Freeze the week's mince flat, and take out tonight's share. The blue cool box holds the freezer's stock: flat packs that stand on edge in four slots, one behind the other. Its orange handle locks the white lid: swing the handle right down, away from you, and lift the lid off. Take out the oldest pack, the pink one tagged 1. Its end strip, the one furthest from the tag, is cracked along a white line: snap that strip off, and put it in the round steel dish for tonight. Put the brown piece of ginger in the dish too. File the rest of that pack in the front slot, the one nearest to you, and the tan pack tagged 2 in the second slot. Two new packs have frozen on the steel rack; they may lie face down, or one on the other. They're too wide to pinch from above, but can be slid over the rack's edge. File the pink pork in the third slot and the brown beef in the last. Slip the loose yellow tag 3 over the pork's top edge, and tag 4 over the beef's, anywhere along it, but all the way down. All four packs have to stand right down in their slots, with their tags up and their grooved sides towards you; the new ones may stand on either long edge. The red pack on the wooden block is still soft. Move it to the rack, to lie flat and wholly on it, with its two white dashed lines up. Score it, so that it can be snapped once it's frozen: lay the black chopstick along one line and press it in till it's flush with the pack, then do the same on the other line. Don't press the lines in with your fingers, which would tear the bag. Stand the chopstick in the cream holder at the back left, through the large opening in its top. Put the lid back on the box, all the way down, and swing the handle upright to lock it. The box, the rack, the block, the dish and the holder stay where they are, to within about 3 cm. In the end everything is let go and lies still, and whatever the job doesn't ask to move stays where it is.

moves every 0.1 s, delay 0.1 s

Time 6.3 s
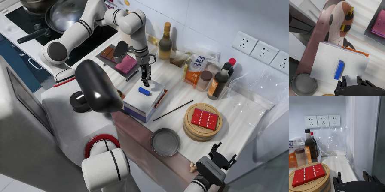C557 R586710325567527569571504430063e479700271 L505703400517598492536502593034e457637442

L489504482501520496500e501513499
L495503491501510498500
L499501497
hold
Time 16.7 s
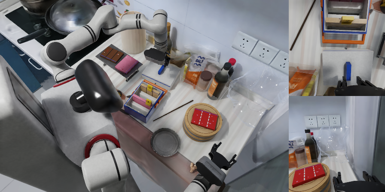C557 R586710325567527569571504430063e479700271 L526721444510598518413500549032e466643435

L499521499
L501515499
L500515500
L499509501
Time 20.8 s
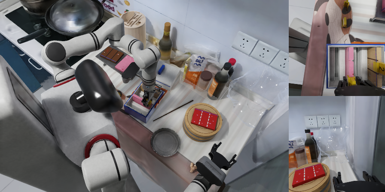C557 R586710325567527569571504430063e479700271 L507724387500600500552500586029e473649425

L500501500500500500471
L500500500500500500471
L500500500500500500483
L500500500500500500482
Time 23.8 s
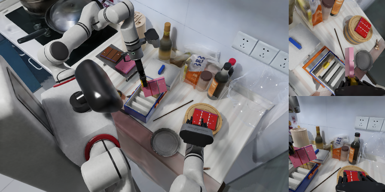C557 R550686351516547587599496484033e508680250 L503693394524593472500471404019e450646446

R463495528494473501500 L497499505506542481490
R466498526496474502500 L497500505507539482490
R467499525497474502500 L497500504507536482490
R468500525498474503500 L497499503505528485490e488517500
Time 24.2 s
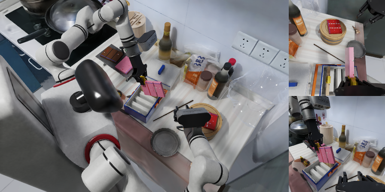C557 R536684361483552584597496522033e525673259 L501693396530589465438491422019e443652447

R468499525499474503500 L498499502503521488490e492514499
R469499524499475503500 L499500501502511494490
R470499523500477504500
R477499518500482503500
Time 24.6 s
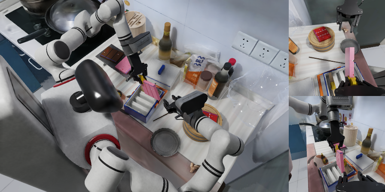C557 R524683371453551572583498556033e535668274 L501693397532587462424499435019e440656447

R483500513500487503500
R492501507500494502500
R499503502
R502503500
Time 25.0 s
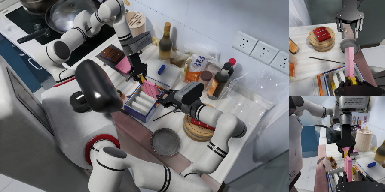C557 R520683374443550566575499566033e538666283 L501693397532587462424500435019e440656447

R502503500
R502503500
R502503500
R503502500
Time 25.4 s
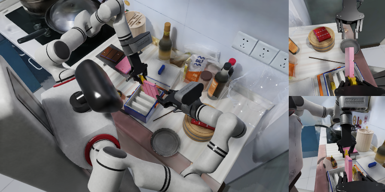C557 R520683374443550566575499566033e538666283 L501693397532587462424500435019e440656447

R502502500
hold
hold
hold
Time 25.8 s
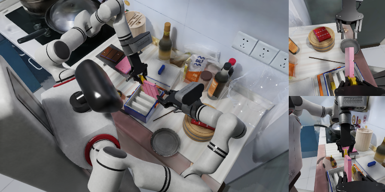C557 R520684374444550566576500565033e538666283 L501693397532587462424500435019e440656447

hold
R494506507
R488511514
R484514518
R484514519
R486513516
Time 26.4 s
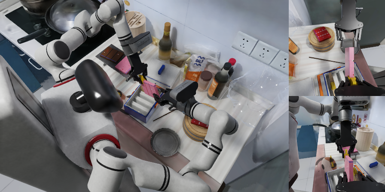C557 R515689381444550566576500565033e537669285 L501693397532587462424500435019e440656447

R488511514
R493506508
R497501503
R499499501500500500467
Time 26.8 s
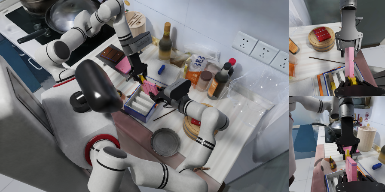C557 R512691384444550566576500565033e536672288 L501693397532587462424500435019e440656447

R499500501500500500467
R499500501500500500479
R500500501500500500489
R500499501500500500489
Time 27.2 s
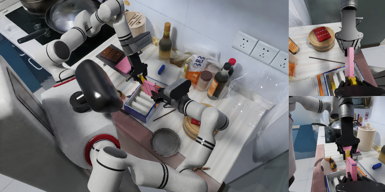C557 R512692384444550566576501565012e536671289 L501693397532587462424500435019e440656447

R500499500500500500489
R500500500
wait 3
R500500500499497501490 L502500501501504498490
R500500500498495502490 L503500502503508496490
R500500501498494503490 L504500503503509496490
R500500501498493503490 L504499502503509496490
R499500501498493503490 L504499502503509497490
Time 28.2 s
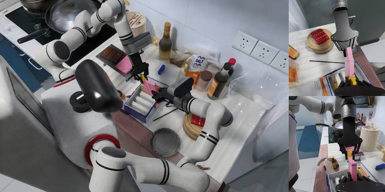C557 R512691384437549560570505571012e537668294 L502693398533586462417507445018e441656447

R499500500497494502490 L504499502503509496490
R499500500497494502490 L504499501503509496490
R499500501498493502490 L505499501503509496490
R499500501498496502490 L503499500502505498490
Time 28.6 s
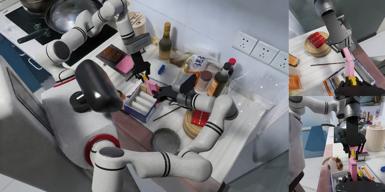C557 R513692384430549552564510577012e539664300 L504693399532587462411515457018e442656447

hold
hold
hold
hold
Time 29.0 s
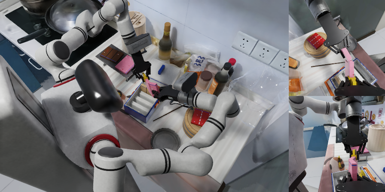C557 R512692384429549551563511577012e539662302 L504693399532587462410515458019e443656447

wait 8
R508494493501499499490
R517489486502499498490
R519500477508497490490
R516515472512495483490 L496504504
R513529466516492476490 L494503497502493506490
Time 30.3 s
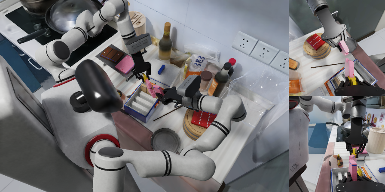C557 R517692377433552552558494581012e539663295 L504692399532587462410515459019e444654447

R512534464519489470490 L486506491505487512490
R512538461518488469490 L481507485508484515490
R512538461517487469490 L478507483510482517490
R512538460515486469490 L478507483511482516490e533465486
